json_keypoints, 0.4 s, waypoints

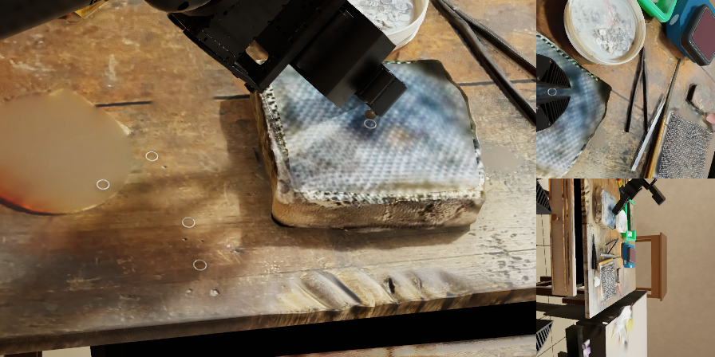R 264 -445 230, 89 37 -25, 38 -93 -1, 94. L 680 -14 57, 52 -38 -76, -59 -81 0, 8. Camera 1 -2 708, 66 5 -75, 23 -96 14
{"right": {"points": [157.1, -488.7, 260.7, 242.7, -391.6, 230.6, 286.1, -497.4, 229.8]}, "left": {"points": [616.9, 31.5, 148.3, 671.4, -25.1, 56.5, 687.9, -2.5, 56.7]}}

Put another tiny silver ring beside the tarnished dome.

{"left": {"points": [616.9, 31.3, 147.1, 671.5, -25.1, 55.3, 687.7, -3.0, 55.4]}}
